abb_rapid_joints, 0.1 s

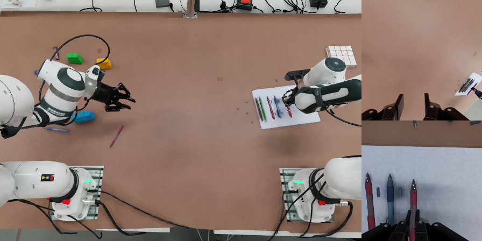R joints -11 6 15 -157 -7 163 2, 386 -488 36, 0 0 -100, 15 -99 0, 9. L joints 2 -12 -21 -158 -73 132 2, 334 275 158, -4 -68 -73, 63 -59 52, 36. Camera -38 56 1038, 32 0 -95, 0 -100 0
T_ROB_R: MoveAbsJ [-10.9,6.3,15.0,-157.3,-7.0,163.3,2.0], vmax, fine, tool0;
T_ROB_R: g_MoveTo 9.2;
T_ROB_L: MoveAbsJ [2.1,-11.5,-20.8,-158.0,-73.1,131.7,2.1], vmax, fine, tool0;
T_ROB_L: g_MoveTo 35.8;

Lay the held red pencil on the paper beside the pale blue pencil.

T_ROB_R: MoveAbsJ [-10.5,9.1,13.9,-156.1,-9.3,165.1,4.3], vmax, fine, tool0;
T_ROB_R: g_MoveTo 0.6;
T_ROB_L: MoveAbsJ [2.7,-15.9,-20.5,-160.2,-71.5,132.1,-0.6], vmax, fine, tool0;
T_ROB_L: g_MoveTo 36.1;
